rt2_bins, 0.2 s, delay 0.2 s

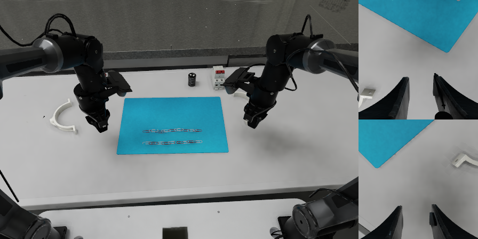R 260 -222 99, -3 0 -100, 75 -66 -2, 26. L 269 189 96, -1 0 -100, -87 -50 1, 26. Camera -148 -5 596, 64 -2 -76, -4 -100 0

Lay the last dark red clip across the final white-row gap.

0 128 128 128 128 128 128 187 127 129 129 130 130 130 187
